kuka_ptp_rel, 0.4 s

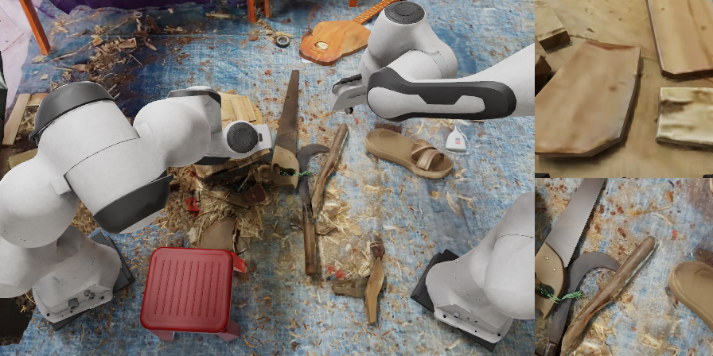R joints 5 -14 -25 -142 -7 131 65, 369 -202 324, 2 2 -100, 36 -93 -1, 69. L joints -47 33 50 -141 26 172 -52, 366 125 118, 46 15 -87, 27 -96 -2, 74. Camera -234 14 1115, 45 1 -90, 5 -100 1

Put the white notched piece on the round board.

R: GRIP(69.8)
L: PTP_REL {A1 -27.52, A2 -16.22, A3 28.96, A4 -6.10, A5 15.99, A6 -10.61, A7 -8.21}
L: GRIP(73.3)
